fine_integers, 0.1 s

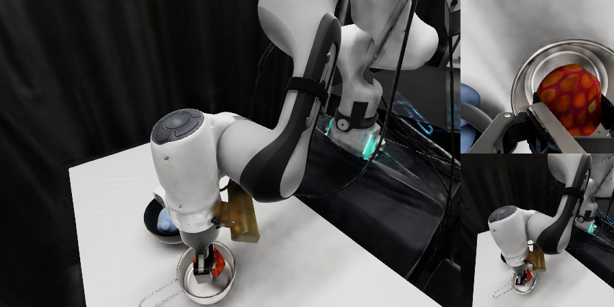R 627 96 62, -2 -1 -100, 49 87 -2, 54. Camera 723 355 533, -44 -70 -56, -83 55 -3
62703,9620,6186,-7838,-30228,268,5397

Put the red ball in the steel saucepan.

63237,9956,4856,-7899,-30409,-19,1341
